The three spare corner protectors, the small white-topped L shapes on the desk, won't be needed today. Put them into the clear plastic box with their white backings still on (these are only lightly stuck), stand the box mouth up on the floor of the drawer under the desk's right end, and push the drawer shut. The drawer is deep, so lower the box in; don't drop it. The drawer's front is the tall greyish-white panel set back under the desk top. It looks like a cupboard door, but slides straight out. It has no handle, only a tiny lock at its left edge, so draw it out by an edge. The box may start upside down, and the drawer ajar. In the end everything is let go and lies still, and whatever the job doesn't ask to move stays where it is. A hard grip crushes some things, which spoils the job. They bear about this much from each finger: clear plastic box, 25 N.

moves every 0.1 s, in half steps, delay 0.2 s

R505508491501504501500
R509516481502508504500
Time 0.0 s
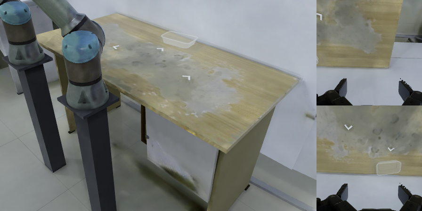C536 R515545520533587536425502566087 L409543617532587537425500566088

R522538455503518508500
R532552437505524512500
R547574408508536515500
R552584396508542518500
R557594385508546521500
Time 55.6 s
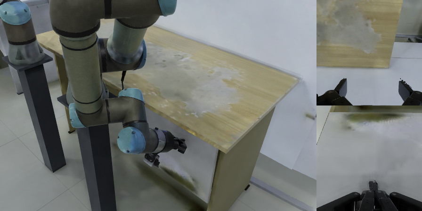C536 R532682441556557560427500568000 L409543617532587537425500566088

R503500503
R503500503
R503500503
R503500503
R500500500
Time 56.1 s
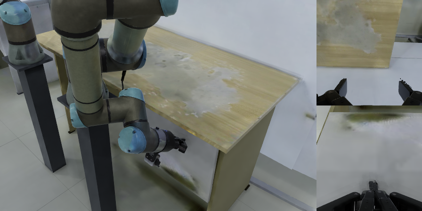C536 R532682442556557560427500568000 L409543617532587537425500566088

hold
R499500499
R498500496
R497500495
R500500494
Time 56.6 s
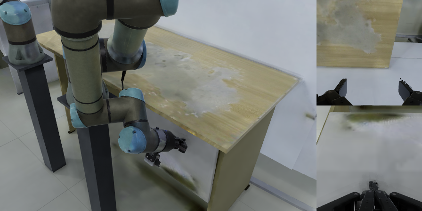C536 R532682442556557560427499568000 L409543617532587537425500566088

R500500494
R501500496
R501500496
R501500496
hold
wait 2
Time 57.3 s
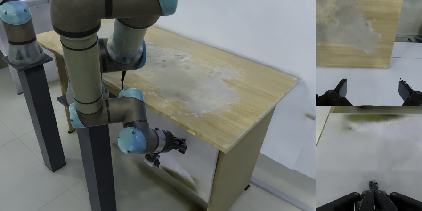C536 R532682441556557560427500568000 L409543617532587537425500566088

R492500491500500500514
R485500484500500500506
R464500460500500500523
R450500445500500500512
R445500435499500499531
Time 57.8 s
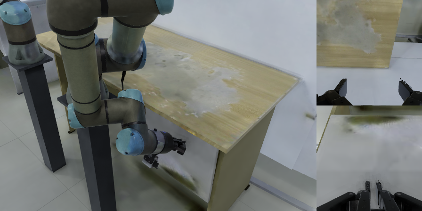C536 R529682438556557560427499568007 L409543617532587537425500566088

R449500443499500499519
R464500460500500500519
R474500472499500501508
R491500489
R495500493
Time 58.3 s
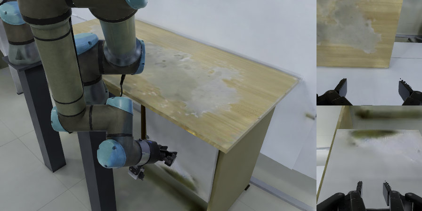C536 R519682427556557560427499568044 L409543617532587537425500566088

hold
hold
hold
hold
hold
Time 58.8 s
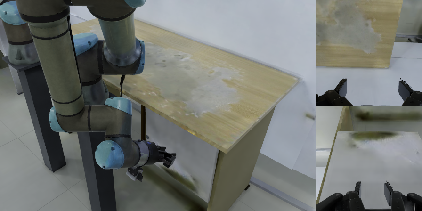C536 R519682426556558560427500568044 L409543617532587537425500566088

hold
hold
hold
hold
hold
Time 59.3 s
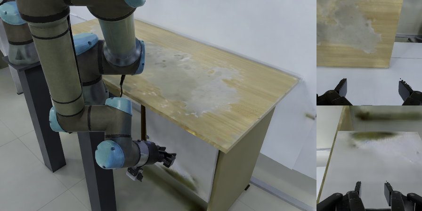C536 R519682426556558560427500568044 L409543617532587537425500566088

hold
hold
hold
hold
hold
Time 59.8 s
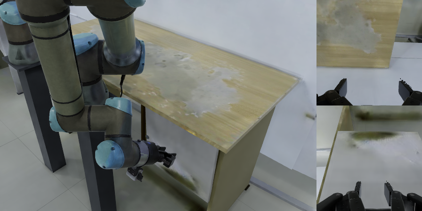C536 R519682426556558560427500568044 L409543617532587537425500566088

done
